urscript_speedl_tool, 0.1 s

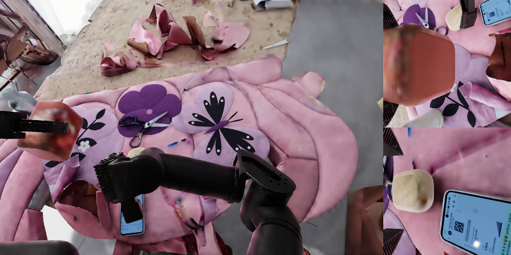R -267 687 245, -14 85 51, -96 0 -27, 103. L -420 475 268, 6 90 43, -99 0 13, 90. Camera 823, -10 88 46, 99 11 0

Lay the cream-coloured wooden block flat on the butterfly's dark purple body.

speedl(in_tool([0.011, -0.003, 0.016, 0.00, 0.00, 0.00]), a=5) # right
rq_move(0) # right
speedl(in_tool([0.000, 0.000, 0.000, 0.00, 0.00, 0.00]), a=5) # left
rq_move(134) # left
